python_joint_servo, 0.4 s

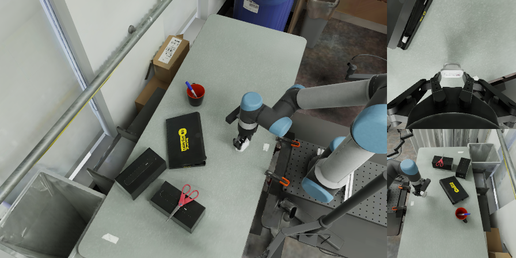R joints -201 -91 139 -134 -89 5, 367 4 90, -6 3 -100, -44 -90 0, 57. Camera 355 701 1291, 17 -49 -86, -94 -34 0
arm.servo_j([-3.510, -1.588, 2.419, -2.335, -1.561, 0.084])
arm.gripper.move(0.057)

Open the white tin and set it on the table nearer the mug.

arm.servo_j([-3.501, -1.619, 2.437, -2.352, -1.570, 0.093])
arm.gripper.move(0.018)
